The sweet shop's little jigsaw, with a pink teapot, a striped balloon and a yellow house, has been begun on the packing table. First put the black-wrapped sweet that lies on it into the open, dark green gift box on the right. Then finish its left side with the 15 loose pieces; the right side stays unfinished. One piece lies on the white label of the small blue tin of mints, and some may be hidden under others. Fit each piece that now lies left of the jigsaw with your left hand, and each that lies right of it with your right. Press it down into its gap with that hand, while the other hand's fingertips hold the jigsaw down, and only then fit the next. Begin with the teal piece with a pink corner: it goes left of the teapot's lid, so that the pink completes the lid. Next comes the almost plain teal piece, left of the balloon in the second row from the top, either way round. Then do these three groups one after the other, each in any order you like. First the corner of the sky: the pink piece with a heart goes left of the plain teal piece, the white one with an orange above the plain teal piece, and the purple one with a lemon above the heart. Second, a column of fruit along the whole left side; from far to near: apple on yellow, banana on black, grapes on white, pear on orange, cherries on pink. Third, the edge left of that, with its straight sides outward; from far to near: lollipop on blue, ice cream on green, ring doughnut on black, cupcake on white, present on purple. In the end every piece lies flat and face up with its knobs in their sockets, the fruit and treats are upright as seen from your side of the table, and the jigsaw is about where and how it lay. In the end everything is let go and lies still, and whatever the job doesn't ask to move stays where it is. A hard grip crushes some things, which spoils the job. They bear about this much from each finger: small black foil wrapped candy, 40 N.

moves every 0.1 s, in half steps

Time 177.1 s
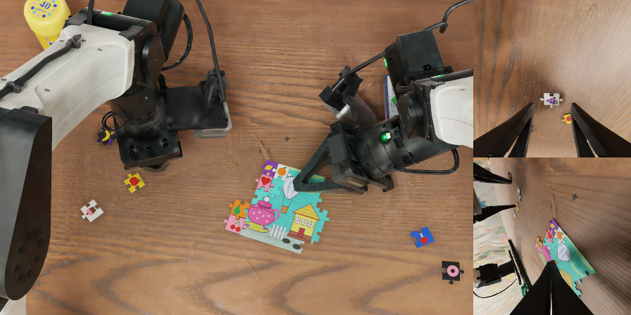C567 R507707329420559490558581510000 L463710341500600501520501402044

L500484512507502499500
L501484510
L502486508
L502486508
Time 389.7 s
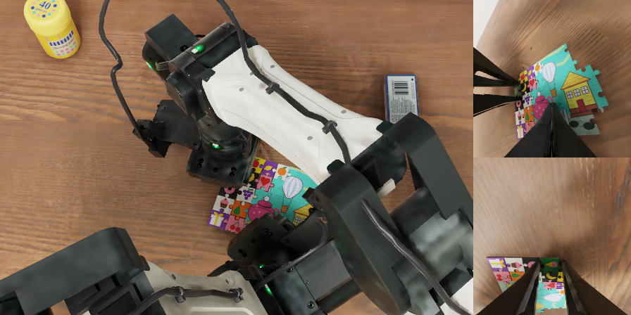C567 R487712336501600499531501595031 L500712320500566575567555451000

R499498502502502501507 L488550468476508505500
L487550470476508505500
L487550470476508505500
L488550468476508505500
R500490500 L488550468476508505500
R499482502503500502500 L488550468476508505500
R497478505505500503500 L488550468476508505500
R497472505505500503500 L487550470476508505500
R495472513510500506500 L488550468476508505500
R490470522516500509500 L488550468476508505500
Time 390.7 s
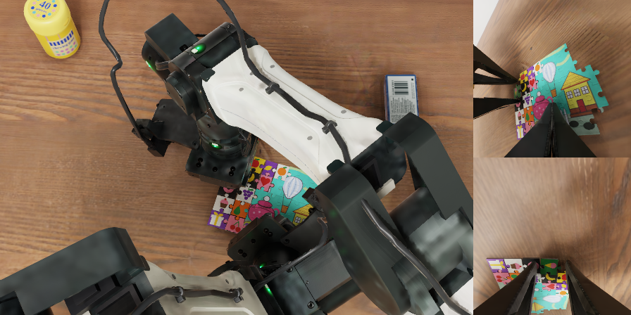C567 R486712336500600500531500595035 L500712320500566575567555451000

R493470517513500505500 L488550468476508505500
R502472505508502502500 L488550468476508505500
R505472503506502501500 L487550470476508505500
R503472502506500501500 L488550468476508505500
R503472502506500501500 L488550468476508505500
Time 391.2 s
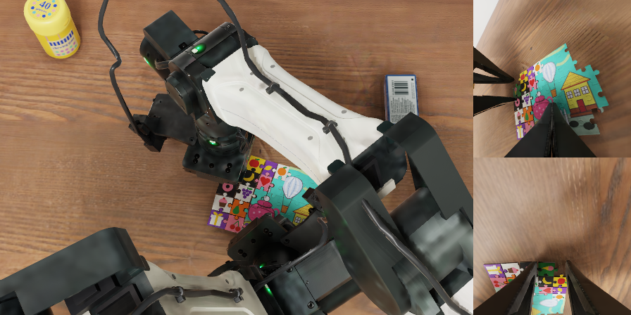C567 R486712338498600502531498595035 L500712320500566575567555451000

R505472503506500501500 L488550468476508505500
R502472504506500501500 L488550468476508505500
R502478504 L488550468476508505500
R501488503 L487550470476508505500
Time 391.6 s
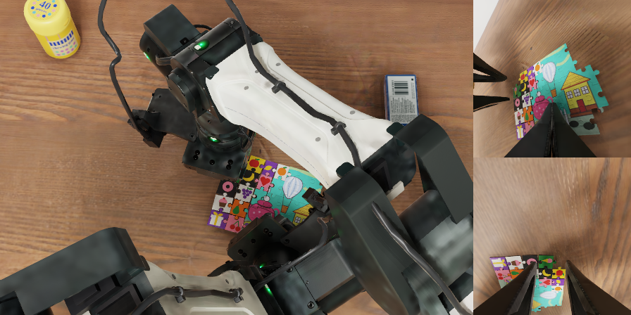C567 R486708338497600505531496595035 L500712320500566575567555451000

L487550470476508505500
R503504499 L488550468476508505500
R501504498 L488550468476508505500
R501504498 L488550468476508505500
R501504498 L487550470476508505500
L487550470476508505500
L488550468476508505500
L488550468476508505500
L488550468476508505500
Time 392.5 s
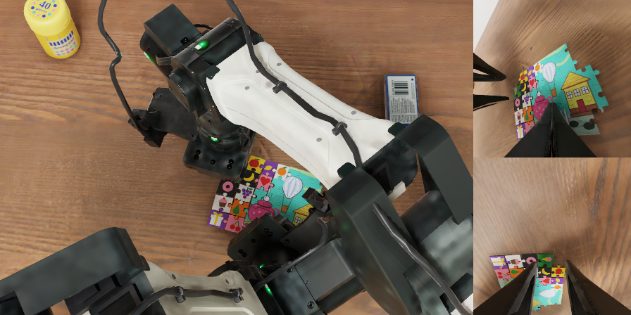C567 R486708338498600505531496595035 L500712320500566575567555451000

R497506498499500502465 L488550468476508505500
R495508497500500504465 L487550470476508505500
R495510497498500503489 L487550470476508505500
R498510495 L488550468476508505500
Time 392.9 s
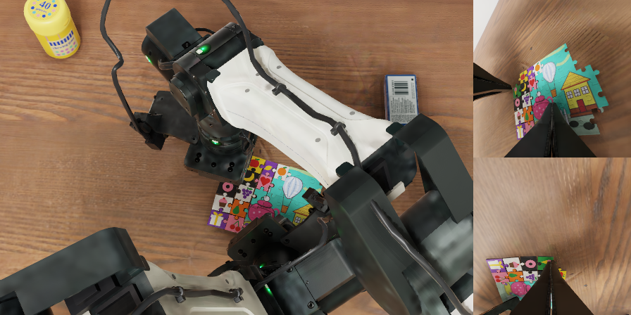C567 R486710338498600505531496595000 L500712320500566575567555451000

R498510496497500501500 L488550468476508505500
R498514495 L487550470476508505500
R498516495496500500500 L487550470476508505500
R499520493494500499500 L488550468476508505500
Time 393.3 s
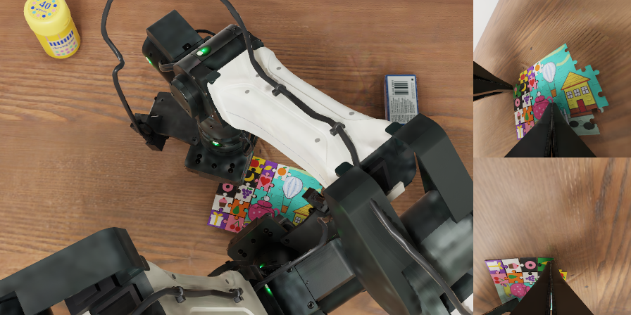C567 R486710338498600505531496595000 L500712320500566575567555451000

R499522493494500499500 L488550468476508505500
R499524493492500498500 L487550470476508505500
R500526491492500498500 L488550468476508505500
R499528493494500499500 L488550468476508505500
R506546485489500496500 L487550470476508505500
R516564472483500490500 L488550468476508505500
R525590459477500484500 L488550468476508505500
R534610448471500482500 L488550468476508505500
R531600453473500483500 L488550468476508505500
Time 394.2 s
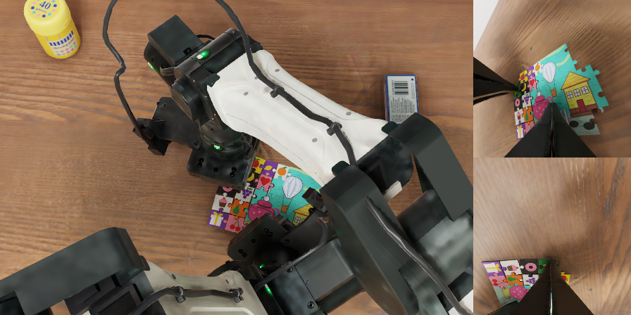C567 R487712337499600504531497595000 L500712320500566575567555451000

R531600453473500483500 L488550468476508505500
R530600455475500483500 L488550468476508505500
R530600455475500483500 L487550470476508505500
R530600455475500483500 L487550470476508505500
R531600453475500483500 L488550468476508505500
R531600453475500483500 L488550468476508505500
R531600453473500483500 L487550470476508505500
R514536480490500494500 L488550468476508505500
R492472509506500506500 L488550468476508505500
R492466509506500506500 L487550470476508505500
R492460509508500507500 L488550468476508505500
R502450508506512506500 L488550468476508505500
R513442505503524506500 L488550468476508505500
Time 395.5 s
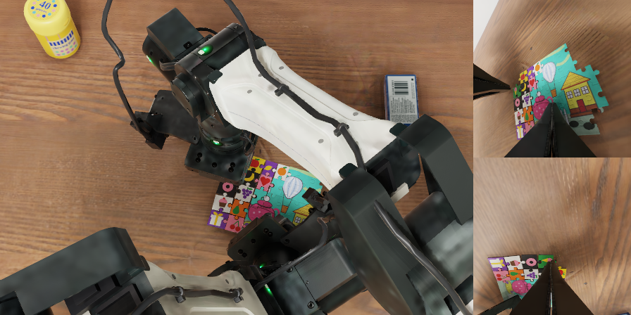C567 R486708338497600506533495594000 L500712320500566575567555451000

R542454508501556507500 L487550470476508505500
R568468511497586510500 L487550470476508505500
R588484515494608510535 L488550468476508505500
R594490525494618510535 L488550468476508505500
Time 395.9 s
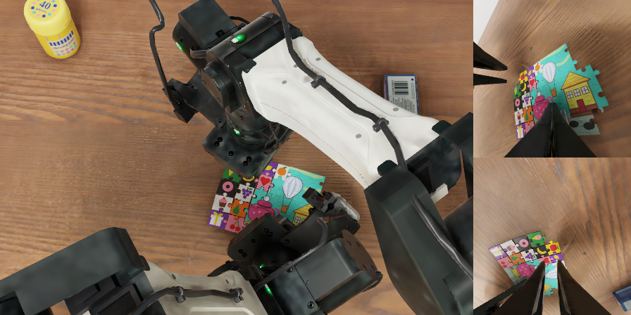C567 R496704338497600506566497575024 L500712320500566575567555451000

R592492520494622510520 L488550468476508505500
R586490514496622511500 L487550470476508505500
R585490500498624512500 L487550470476508505500
R586488491498624512500 L488550468476508505500
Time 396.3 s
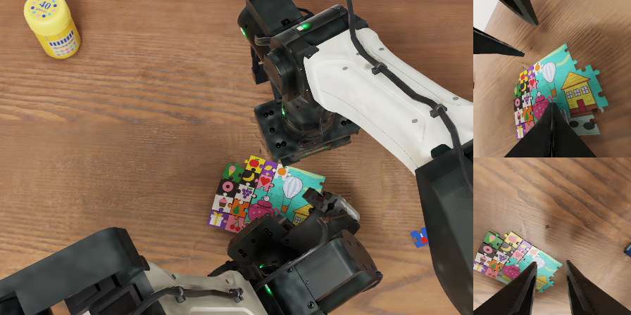C567 R511704338498600506597500525034 L500712320500566575567555451000

R585490475496624511500 L488550468476508505500
R584490465498624512500 L488550468476508505500
R583492451498624512500 L488550468476508505500
R584492442496626511500 L488550468476508505500
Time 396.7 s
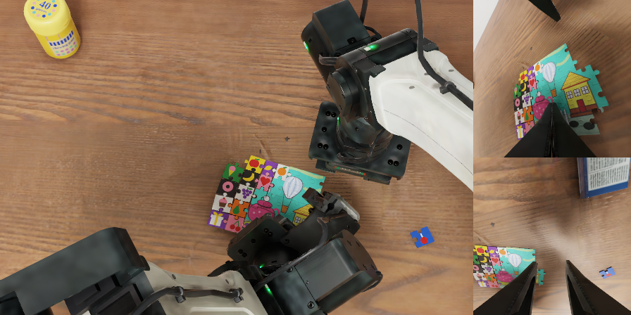C567 R524703331498600506594504466034 L500712320500566575567555451000

R584492437496626511500 L488550468476508505500
R582494436499626511500 L488550468476508505500
R571504444499614511500 L487550470476508505500
R561514454498604508500 L488550468476508505500
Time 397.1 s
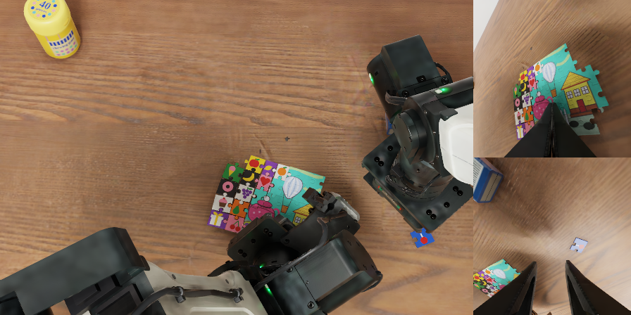C567 R537703320498600506559506419034 L500712320500566575567555451000

R542526471498576508500 L488550468476508505500
R528532479497552505500 L488550468476508505500
R515522490498530503500 L487550470476508505500
R509510496498518503500 L488550468476508505500
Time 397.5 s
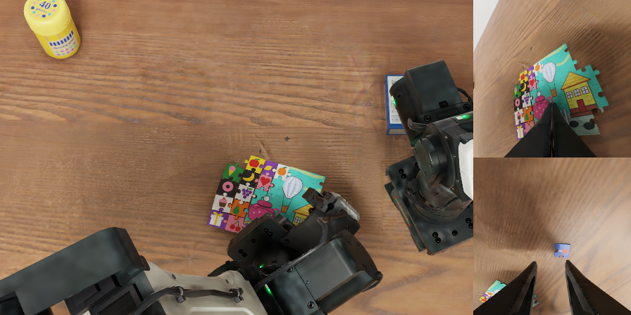C567 R541707316499600506537506407034 L500712320500566575567555451000

R508502502499512502500 L488550468476508505500
R508502502499508502500 L487550470476508505500
R508502502499506502500 L488550468476508505500
R508502502499506502500 L488550468476508505500
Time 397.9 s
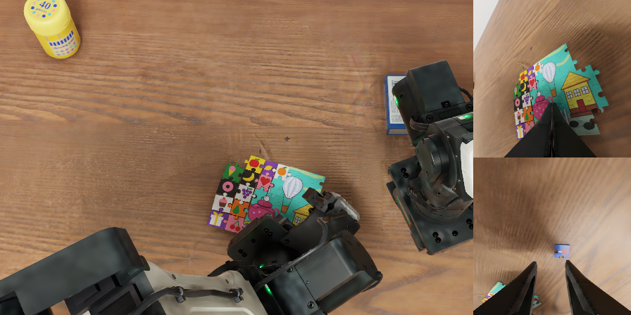C567 R542707316498600506535506406034 L500712320500566575567555451000

R505502503 L487550470476508505500
L487550470476508505500
L488550468476508505500
L488550468476508505500
L488550468476508505500
R504514493495498497500 L488550468476508505500
R510528487490496497500 L487550470476508505500
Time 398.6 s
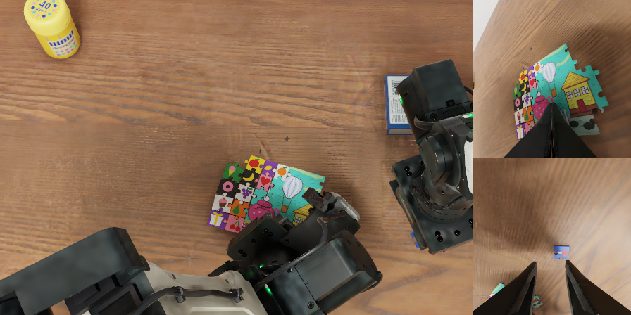C567 R542707317498600506533506406034 L500712320500566575567555451000

R510536483487496495500 L488550468476508505500
R510540478484498496500 L488550468476508505500
R507534479486496497500 L487550470476508505500
R506530481489496496500 L487550470476508505500
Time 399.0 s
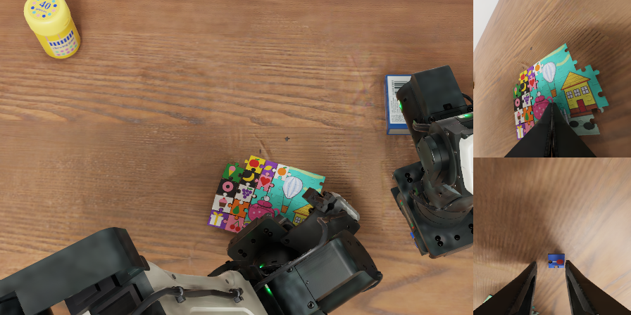C567 R543711315499600501532501405034 L500712320500566575567555451000

R504524484490496497500 L488550468476508505500
R503520486490496497500 L488550468476508505500
R502516488492496498500 L487550470476508505500
R501514489494496499500 L487550470476508505500
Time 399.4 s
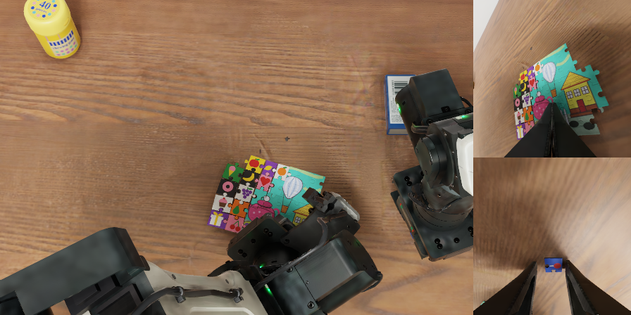C567 R543712314499600499532499405034 L500712320500566575567555451000

R502512492495496497500 L488550468476508505500
R503512490494496499500 L488550468476508505500
R502508492497496498478 L487550470476508505500
R501508494497496498478 L488550468476508505500
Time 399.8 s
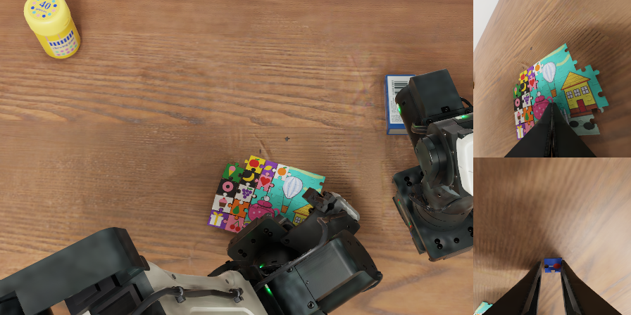C567 R543712314499600499532499405021 L500712320500566575567555451000

R502508492497496498489 L488550468476508505500
R502508492497496498494 L488550468476508505500
R502508492497496498494 L487550470476508505500
R502508492497496498494 L488550468476508505500
R502508492497496498504 L488550468476508505500
R501508494 L488550468476508505500
